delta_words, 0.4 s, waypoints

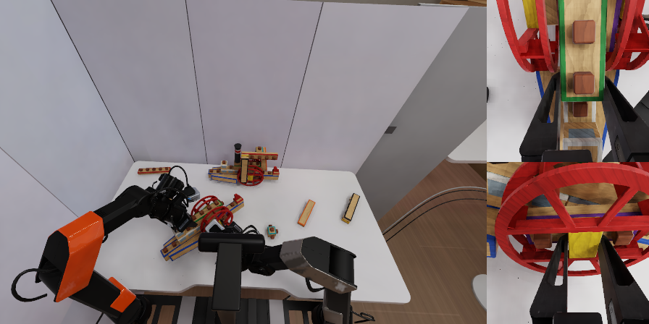R -64 695 349, -44 42 79, 70 -39 60, 24. L -155 669 346, 46 87 18, 61 -16 -77, 31. Camera 808, 3 72 70, 100 -4 0

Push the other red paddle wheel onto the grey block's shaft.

R up 1 tipaway 0 close 24 L down 2 near 2 tipaway 0 close 31
